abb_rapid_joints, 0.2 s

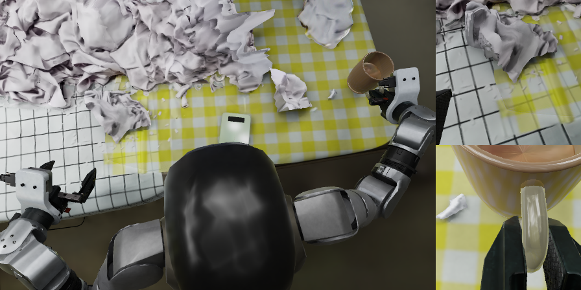R joints -6 -47 -42 15 2 48 57, 241 -422 77, 71 -1 -71, -4 -100 -3, 10. L joints 27 40 74 -46 -30 67 -70, 167 283 185, 77 -29 -57, -35 -94 0, 82. Camera 47 11 755, 19 -4 -98, -18 -98 0
T_ROB_R: MoveAbsJ [-5.9,-46.8,-42.5,15.3,1.8,47.6,56.9], vmax, fine, tool0;
T_ROB_R: g_MoveTo 9.8;
T_ROB_L: MoveAbsJ [26.8,40.0,74.0,-45.6,-30.0,67.0,-69.7], vmax, fine, tool0;
T_ROB_L: g_MoveTo 82.2;

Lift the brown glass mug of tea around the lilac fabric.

T_ROB_R: MoveAbsJ [-1.1,-45.7,-46.7,9.2,3.1,48.6,58.3], vmax, fine, tool0;
T_ROB_R: g_MoveTo 0.0;
T_ROB_L: MoveAbsJ [26.9,40.0,74.0,-45.6,-30.3,66.9,-69.5], vmax, fine, tool0;
